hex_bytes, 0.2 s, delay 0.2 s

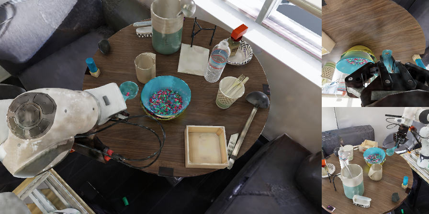R -131 575 275, 16 88 45, -93 -2 37, 21. Camera 733, 1 90 44, 100 -1 0

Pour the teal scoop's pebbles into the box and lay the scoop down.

7726FC7DF90B8BDA74FFF
